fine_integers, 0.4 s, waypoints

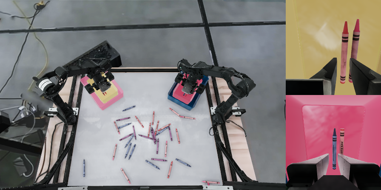R 209 -287 42, 1 1 -100, -52 -85 -1, 17. L 221 278 39, 1 0 -100, -61 79 0, 16. Camera -296 10 1036, 42 0 -91, -1 -100 0
20924,-28693,4210,-30154,8444,-39,1674,22145,27845,3878,-10055,29670,-7,1600

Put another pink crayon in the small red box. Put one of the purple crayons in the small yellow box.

15117,-26668,10990,-30406,8040,130,2606,16757,24320,10164,-12227,29001,40,2584
